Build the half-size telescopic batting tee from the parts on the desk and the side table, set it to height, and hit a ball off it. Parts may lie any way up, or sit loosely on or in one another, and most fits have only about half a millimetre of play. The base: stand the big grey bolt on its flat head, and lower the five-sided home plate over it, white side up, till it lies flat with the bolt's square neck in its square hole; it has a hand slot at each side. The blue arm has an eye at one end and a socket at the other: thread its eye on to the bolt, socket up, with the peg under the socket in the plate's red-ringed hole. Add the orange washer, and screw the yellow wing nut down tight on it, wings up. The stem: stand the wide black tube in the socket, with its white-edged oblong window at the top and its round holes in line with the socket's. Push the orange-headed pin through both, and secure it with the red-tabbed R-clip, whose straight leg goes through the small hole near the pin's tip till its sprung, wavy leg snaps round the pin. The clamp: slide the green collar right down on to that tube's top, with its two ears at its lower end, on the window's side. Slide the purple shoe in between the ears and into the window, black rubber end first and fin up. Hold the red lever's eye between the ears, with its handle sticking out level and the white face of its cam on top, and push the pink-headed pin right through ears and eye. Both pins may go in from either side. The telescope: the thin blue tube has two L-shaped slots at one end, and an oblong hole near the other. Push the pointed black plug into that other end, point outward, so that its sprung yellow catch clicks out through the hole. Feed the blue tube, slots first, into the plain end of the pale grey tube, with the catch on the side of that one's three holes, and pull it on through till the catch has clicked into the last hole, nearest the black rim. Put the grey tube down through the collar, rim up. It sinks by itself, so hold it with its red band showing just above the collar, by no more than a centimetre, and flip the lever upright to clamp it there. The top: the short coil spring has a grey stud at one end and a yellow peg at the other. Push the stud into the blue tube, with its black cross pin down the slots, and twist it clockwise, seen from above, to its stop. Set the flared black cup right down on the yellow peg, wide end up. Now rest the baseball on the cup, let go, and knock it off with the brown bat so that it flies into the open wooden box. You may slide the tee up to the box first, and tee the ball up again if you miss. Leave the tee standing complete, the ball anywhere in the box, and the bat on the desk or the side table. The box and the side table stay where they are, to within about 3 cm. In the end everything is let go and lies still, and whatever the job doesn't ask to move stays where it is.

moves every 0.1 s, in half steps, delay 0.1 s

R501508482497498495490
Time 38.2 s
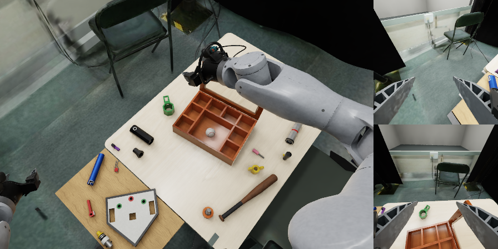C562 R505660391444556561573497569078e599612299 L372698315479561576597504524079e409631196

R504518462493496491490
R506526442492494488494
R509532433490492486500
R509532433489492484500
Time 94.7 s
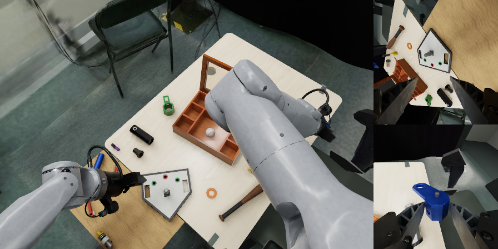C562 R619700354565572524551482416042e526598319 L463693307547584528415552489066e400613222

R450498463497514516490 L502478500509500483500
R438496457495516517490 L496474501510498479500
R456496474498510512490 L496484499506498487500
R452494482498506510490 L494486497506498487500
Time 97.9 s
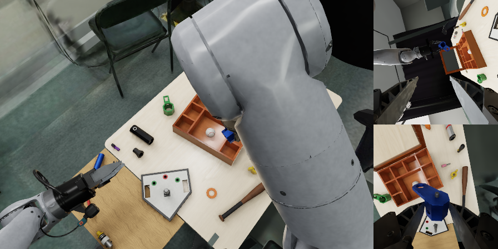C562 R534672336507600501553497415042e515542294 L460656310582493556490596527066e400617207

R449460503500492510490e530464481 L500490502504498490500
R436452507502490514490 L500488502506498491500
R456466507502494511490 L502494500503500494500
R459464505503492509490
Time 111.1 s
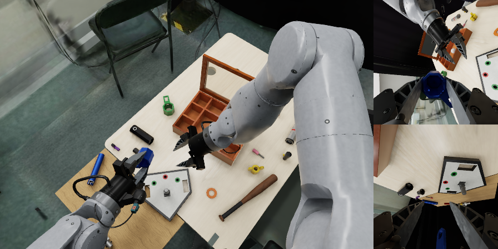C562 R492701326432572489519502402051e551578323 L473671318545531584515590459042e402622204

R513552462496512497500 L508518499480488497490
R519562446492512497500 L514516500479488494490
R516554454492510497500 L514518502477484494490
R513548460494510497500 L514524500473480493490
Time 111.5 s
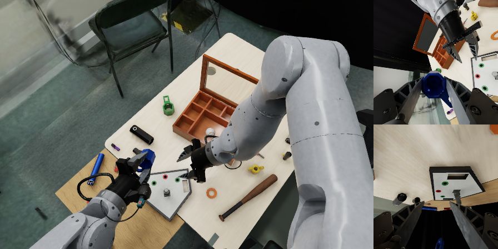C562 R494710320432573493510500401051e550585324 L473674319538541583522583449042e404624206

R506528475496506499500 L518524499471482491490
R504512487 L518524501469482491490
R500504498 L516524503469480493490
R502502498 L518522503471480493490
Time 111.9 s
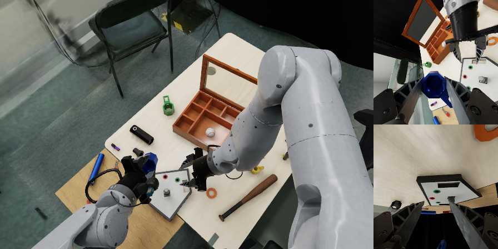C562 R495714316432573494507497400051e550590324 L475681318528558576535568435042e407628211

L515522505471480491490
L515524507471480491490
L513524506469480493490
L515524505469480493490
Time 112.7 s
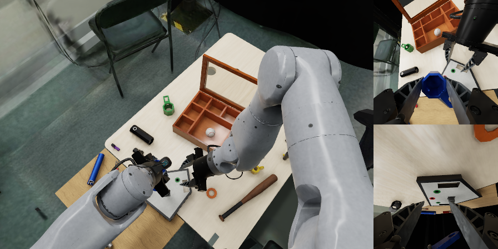C562 R495714316432573494507497400051e550590324 L481691318519584551562531428042e415632230

L496530510464476500490e507420603
L498530510464474498490e519436589
L502526513470478497490
L504524511474482498490
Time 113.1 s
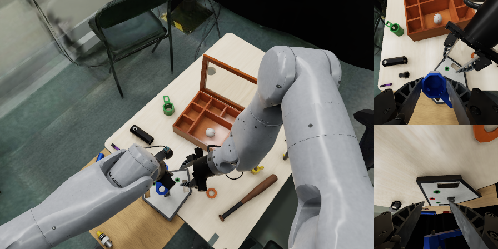C562 R495715316432573493507497400051e550590324 L482698317515594531574510434042e416619246

L505524505480488497490e524478539
L503520509492494501490
L501518504494496501490
L504512501e507478519
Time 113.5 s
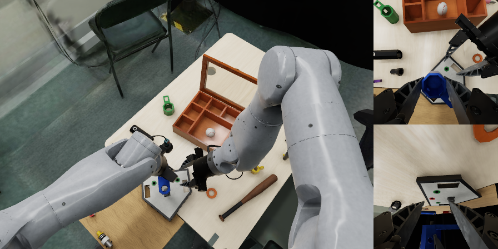C562 R495715316432573493507497400051e550590324 L482702319514597522579502439042e420616253

L505512497e503470519
L498510502
L500514500
L502516500e508478515
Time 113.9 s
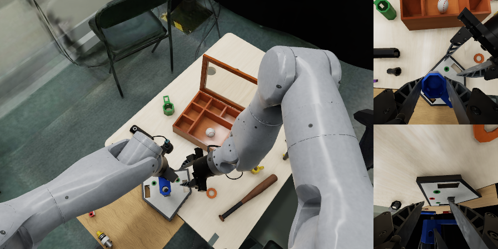C562 R495715316432573493507497400051e550590324 L482704319514597520580501440042e421613256

L504512499e507470519
L498502502
hold
hold
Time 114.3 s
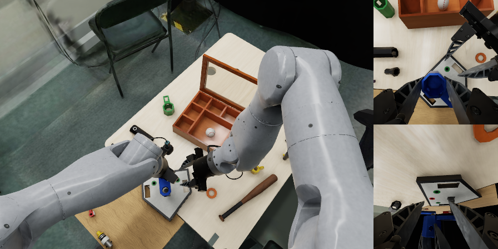C562 R495715316432573493507497400051e550590324 L482706318514597520580501440042e422609258

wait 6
L501506504500500498490
L503514507503502496490
L500520502
L501522496e510486514
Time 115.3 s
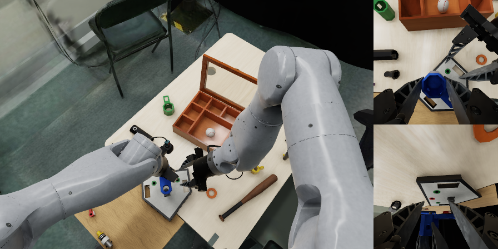C562 R495715316432573493507497400051e550590324 L483707320516596522579501439042e422609259

L503524496e513484516
L496522501
L498520500
L500512498
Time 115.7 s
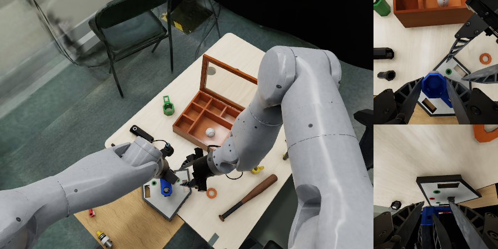C562 R495715316432573493507497400051e550590324 L483712320516596521579500439042e424608261

L501512496
L501518496e509496508
L501522494e510496510
L497520493
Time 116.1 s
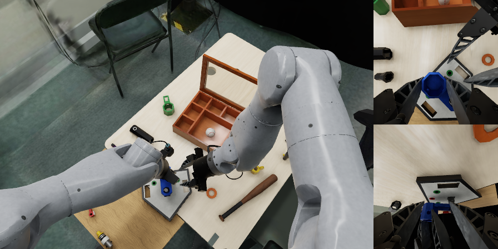C562 R495715316432573493507497400051e550590324 L483714320517596522579500439042e425608261

L497514493
L499508496
L499504496
L499504496
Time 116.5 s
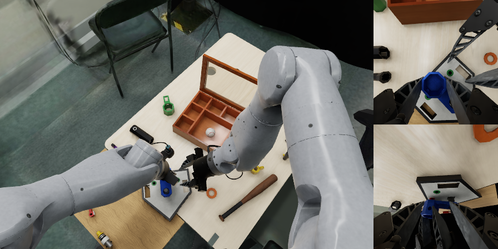C562 R495715316432573493507497400051e550590324 L483715320516596522579500439042e426608262

L499504496
L499504496
L499504496
L499504496
L498502498
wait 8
L500502498505500495490
L500500498510500491490
L498500500514498490490
L498500500516498489490
L500500500514498490490
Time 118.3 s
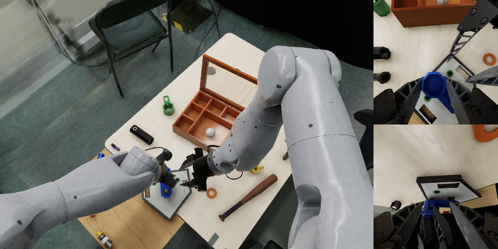C562 R495715316432573493507497400051e550590324 L483716319521593529579500439042e423609259

L500500500509498493490
L502498502505500497490
L502498502
L502498502
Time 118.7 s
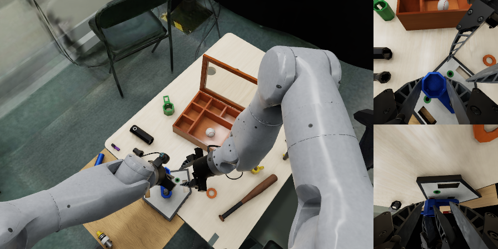C562 R495715316432573493507497400051e550590324 L483716319525591534580501440042e420610256

L502498502
L502498502
L502498502
L502498502
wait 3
L502500502
L502504502
L502506502
L502506500
L502506500
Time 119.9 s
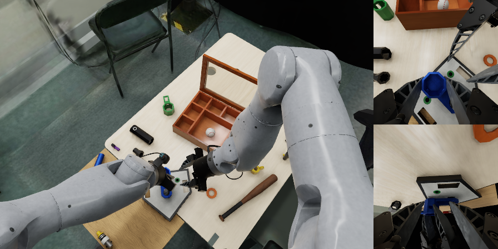C562 R495715316432573493507497400051e550590324 L483717319525591534580501440042e420611256

L500506500
L500506500500500498490
L500508502
L500506502
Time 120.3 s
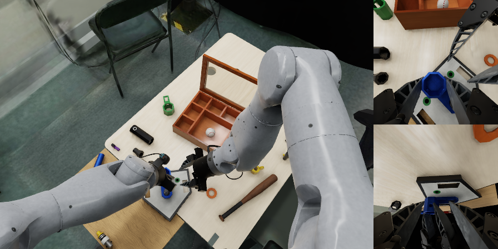C562 R495715316432573493507497400051e550590324 L483718319526590534580500439042e420611256

hold
hold
hold
L500500500502500500514
L500500500502500500514
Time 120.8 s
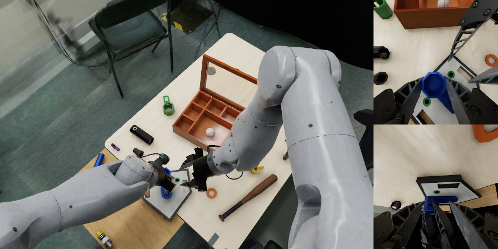C562 R495715316432573493507497400051e550590324 L483718320526590534580500439042e421611256

L500500500500500500512
hold
hold
hold
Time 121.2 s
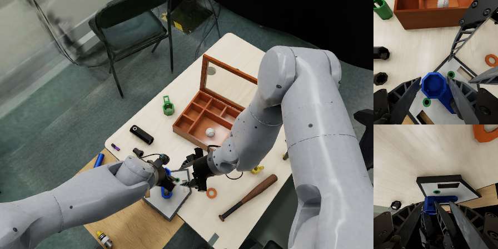C562 R495715316432573493507497400051e550590324 L483718320526590534580500439054e420611256

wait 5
R507498497499502494517 L500488500
R513498496500506488517 L500476500
R521492494499510482510 L499460504
R528488489496514475500 L497452504
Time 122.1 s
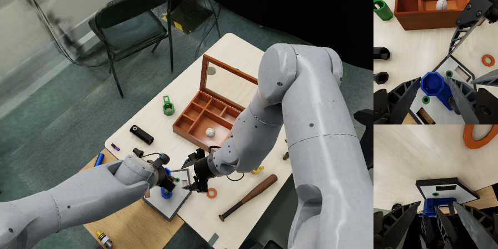C562 R498715315436577495503496400067e550588324 L483716319526591533579500439054e419610256

R533486485497516471500 L499452506
R533484485497514471500 L497458506
R533484483497514471500 L499476504
R533484487497516471500 L497490504
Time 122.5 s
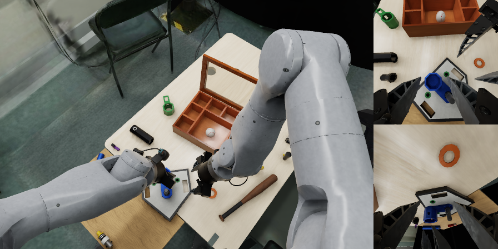C562 R506713312454589499490494401067e548580324 L483708319526590534579500439054e417606255

R533486483497516471500
R531486485497516471500
R531486483497514471500
R526486488496512475500
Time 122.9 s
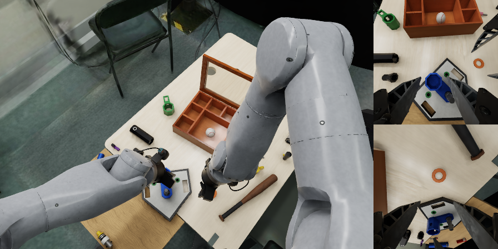C562 R514711308475597501475495403067e546574323 L483707319526590534579500439054e417605255

R516490491497508483500
R513492496500506486500
R515492494500506486500
R511492494498506489500
